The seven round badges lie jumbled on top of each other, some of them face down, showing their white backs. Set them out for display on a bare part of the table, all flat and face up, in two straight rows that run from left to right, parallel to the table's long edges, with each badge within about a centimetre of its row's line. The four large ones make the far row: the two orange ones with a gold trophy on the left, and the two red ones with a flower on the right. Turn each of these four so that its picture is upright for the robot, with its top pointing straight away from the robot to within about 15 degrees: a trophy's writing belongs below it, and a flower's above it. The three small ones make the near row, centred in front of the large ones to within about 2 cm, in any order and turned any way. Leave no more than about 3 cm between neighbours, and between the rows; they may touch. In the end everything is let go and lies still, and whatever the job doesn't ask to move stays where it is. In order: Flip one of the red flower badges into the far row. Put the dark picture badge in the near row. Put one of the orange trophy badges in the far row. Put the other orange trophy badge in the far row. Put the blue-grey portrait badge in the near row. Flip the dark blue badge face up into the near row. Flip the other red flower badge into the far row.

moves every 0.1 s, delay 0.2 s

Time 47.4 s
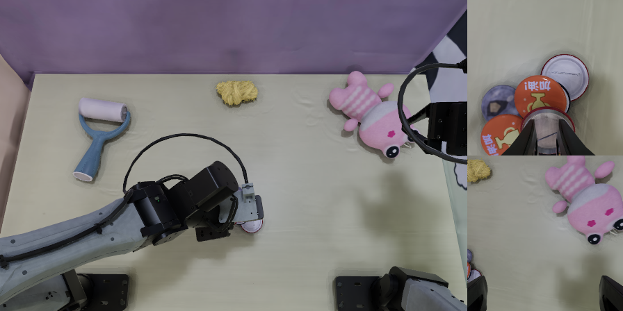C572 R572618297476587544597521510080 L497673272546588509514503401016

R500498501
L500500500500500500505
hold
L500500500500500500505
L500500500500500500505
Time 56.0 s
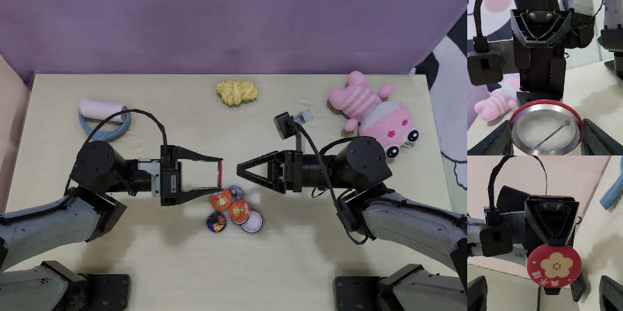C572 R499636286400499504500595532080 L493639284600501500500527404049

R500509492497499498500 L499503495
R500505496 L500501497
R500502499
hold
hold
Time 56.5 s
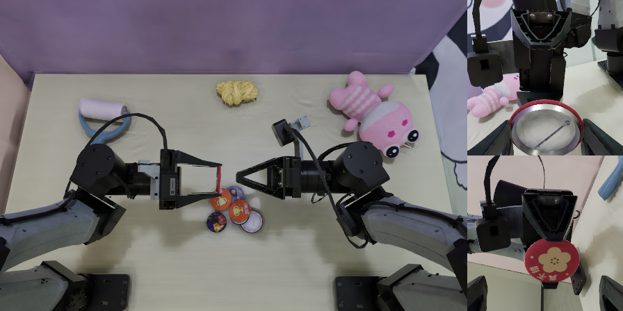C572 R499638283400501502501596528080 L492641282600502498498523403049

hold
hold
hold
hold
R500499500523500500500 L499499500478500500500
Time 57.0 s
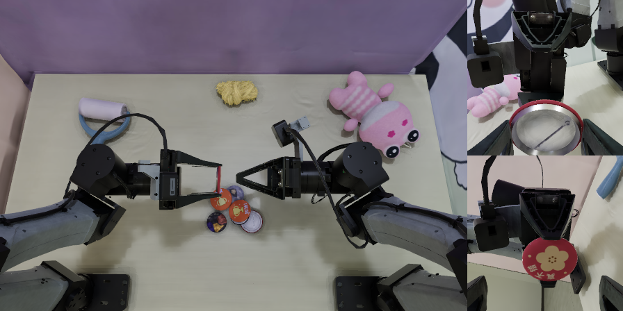C572 R499639283400501502502596527080 L492641282600502498498523403049

R500499500545500500500 L499499500456500500500
R500499500563500500500 L500499500437500500500
R500499500573500500500 L500499499428500500500
R500499500577500500500 L500499499423500500500
R500498500579500500500 L500499500421500500500
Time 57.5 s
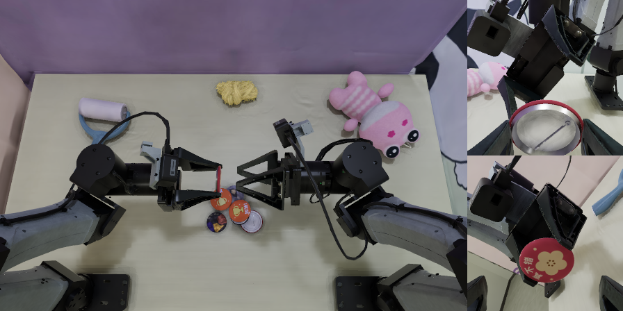C572 R499639283400501502502578562080 L492641282600502498498484401049

R500498500581500500500 L500498500420500500500
R500498500581499500500 L500498500420500500500
R493501499559500500500 L500498500443500500500
R487503499536500500500 L500498500465500500500
R487504501518501500500 L501498500483500500500
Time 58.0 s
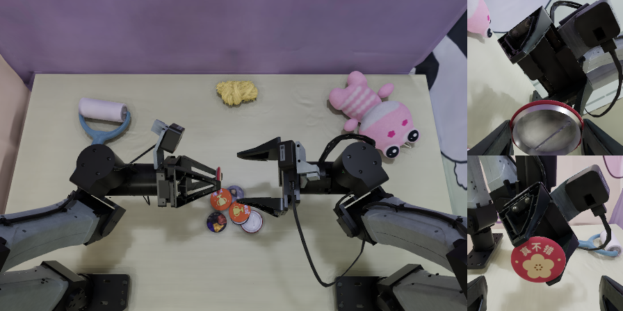C572 R499639282400501502502496600080 L492641282600502498501410455049

R488502505509502501500 L500498500492500500500
R488499507505503501500 L500499500496500500500
R488498507503503501500
R489496509502503502500
R488495510502503502500
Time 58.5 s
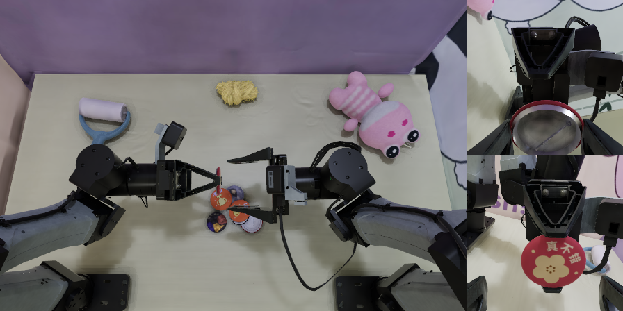C572 R495642280400502500499474597080 L492640282600502498501403476049

R487493510502502502500
R487491510502502502500
R490491510502502502500
R493492510502502502500
R495493510501502502500
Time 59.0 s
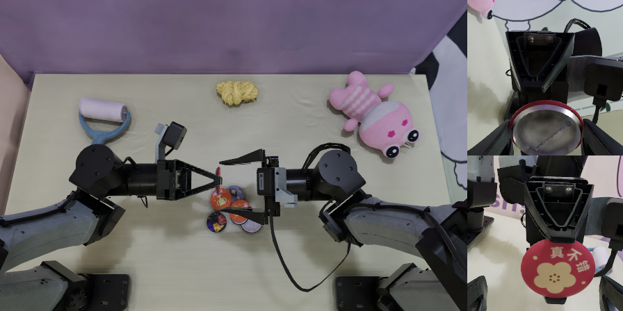C572 R492643280400503500499474596080 L492640282600502498501403477049

R495493509501502502500
R495492509502502502500
R495492509502502502500
R496493507
R498496504
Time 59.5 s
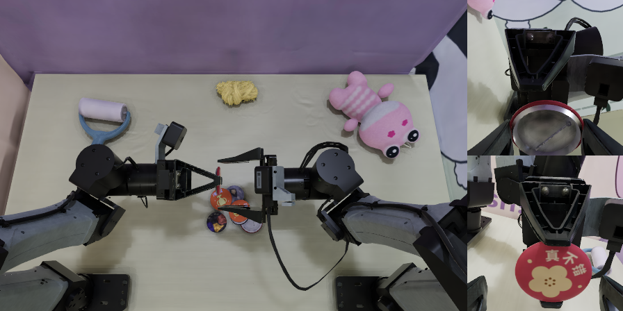C572 R491643281400502501500473596080 L492640282600502498501403477049

R499498502
hold
hold
hold
hold
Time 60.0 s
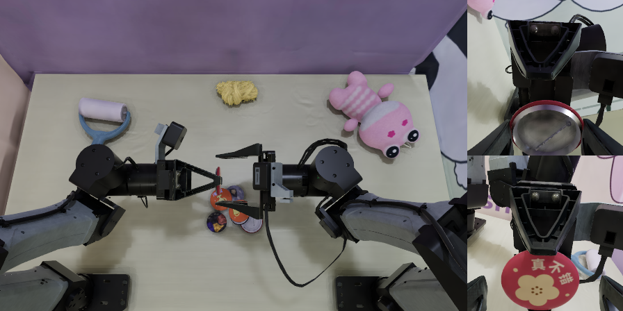C572 R490641282400501502502472596080 L492640282600502498501403477049

R500498498
R499496497
R499496498
R500495499
R501495499
R501495499
R501494499
R501494499
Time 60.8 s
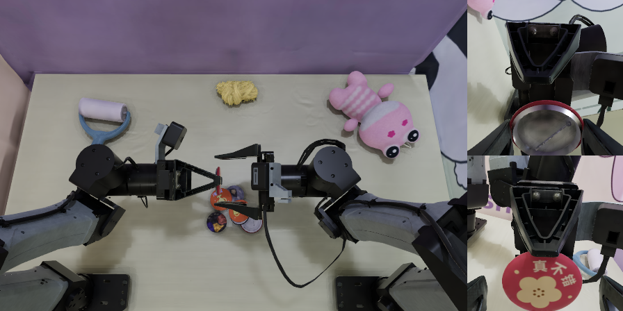C572 R489642282400502502501473596080 L492640282600502498501403477049

R501494499
R501496499
hold
hold
hold
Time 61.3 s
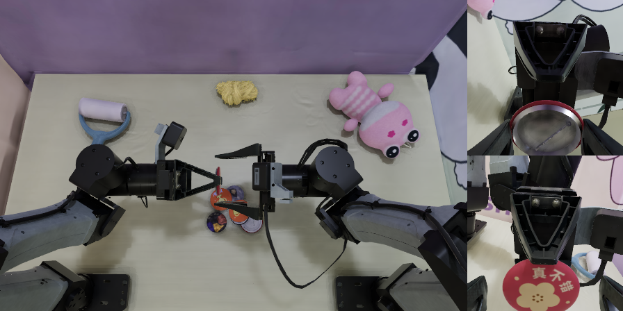C572 R490640282400501502502472596080 L492640282600502498501403477049

R500501500500500500495
R500501500500500500495
R500501500500500500490
R500501500500500500490
R500501500500500500490
R500501500500500500490
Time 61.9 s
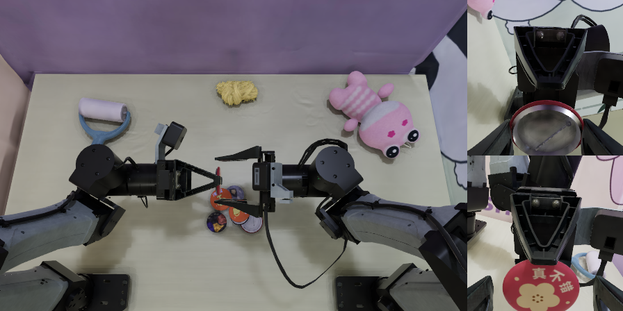C572 R490640282400501502502472596069 L492640282600502498501403477049

R500501500500500500490
R500501500500500500490
R500501500500500500490
R500501500499500500490
R500501500499500500491
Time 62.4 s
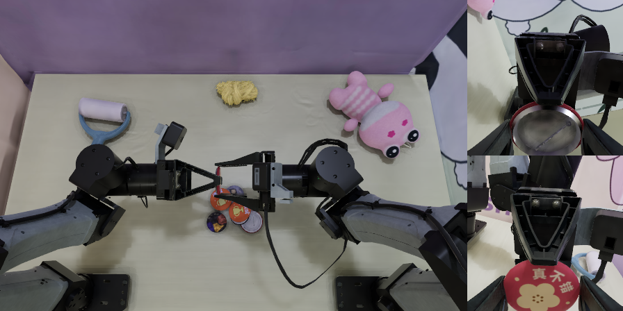C572 R490640282400501502501472596051 L492640282600502498501403477049

R500501500499500500495
R500501500499500500495
R500501500499500500495 L500500500500500500525
R500501500499500500505 L500500500500500500525
R500503500 L500500500500500500514
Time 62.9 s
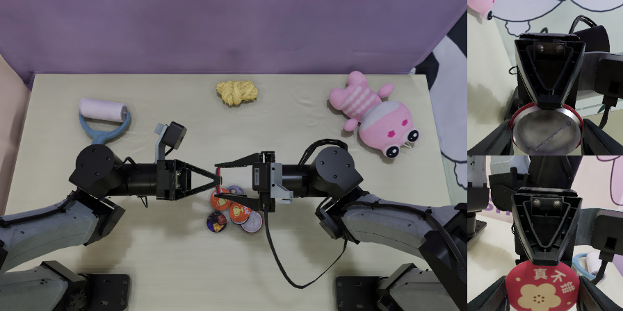C572 R490640282400500502501472596049 L492640282600502498501403477054

R500503500
R500503500
R500502500
R505502500 L493500500
R510502500 L486500500
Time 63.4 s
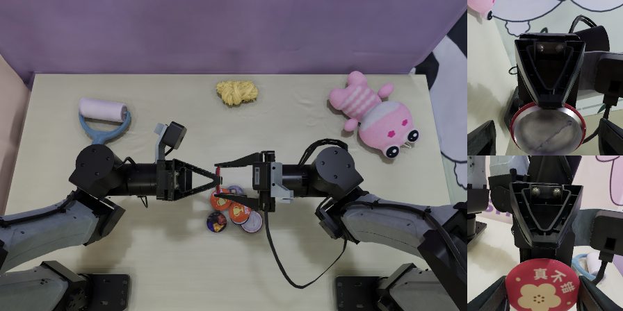C572 R490640282400500502502473596049 L492640282600502498501403477073

R515504502496501493500 L483504498503500507495
R518506503491501487500 L483510495505500515495
R520500505492501486500 L489508492514501517490
R517491510496500489500 L496503497524503516491
R515490516498500490500 L502510500526503517494
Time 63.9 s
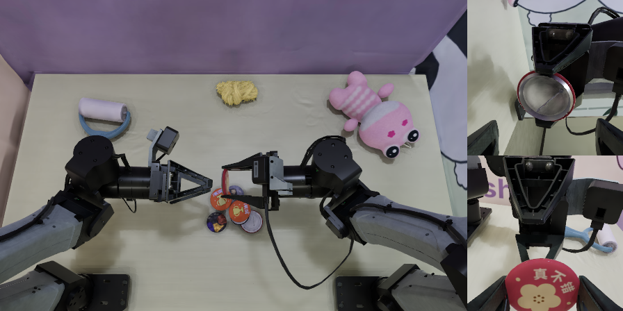C572 R493647282401516503502489599049 L487645280599516497515402488067

R514492519498500490500 L506518501525502519500
R514495521498501489500 L509521501523502521500
R514496523498501489500 L509522502521501522500
R514500526498503488500 L508521505519501523500
R514506528497504487500 L507522505517500524500
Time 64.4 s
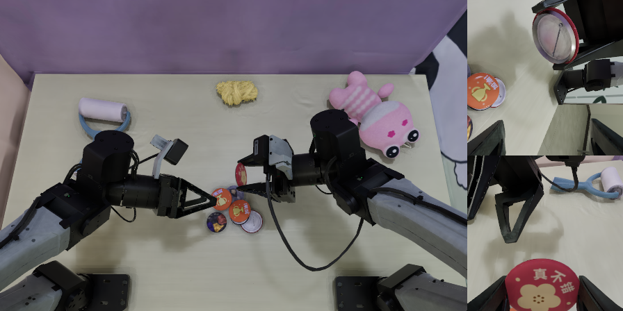C572 R500651287408539502505509599049 L487652275591542495538413469060

R514510528496506485500 L507523507515501524500
R515510529496507485500 L506525506514501525500
R515510530496508484500 L505525507513501525500
R515512530495509484500 L504523506513501525500
R514512529495510484500 L503522507512501525500
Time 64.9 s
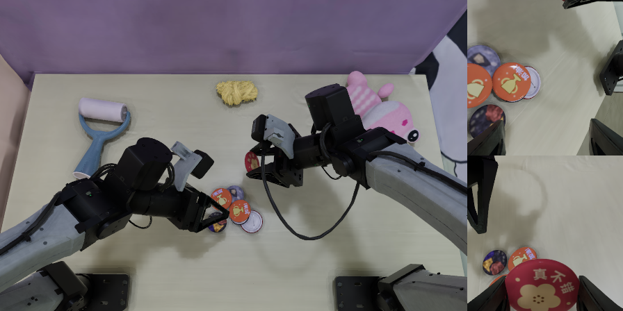C572 R506657295420560500516521596049 L490660272574568497559434454060

R515513528494511483500 L502521507511502525500
R515512526494512483500 L501520508510503525500
R515512526494514483500 L501518508510503525500
R515512525494515483500 L500517508510504525500
R514512523494516482500 L500516507510504525500
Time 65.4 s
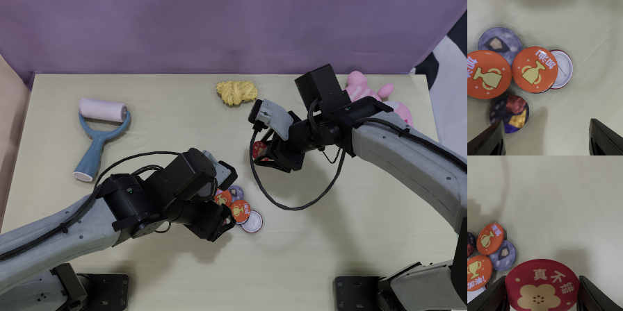C572 R511664303437578501533526590049 L492668270548588499572460444060

R513511521494516482500 L499516508509505524500
R513511521495516482500 L498515508508505524500
R510511519496516482500 L498511509507503517500
R509511516496516481500 L499507509506502509500
R509510514496517481500 L498504507505500505500
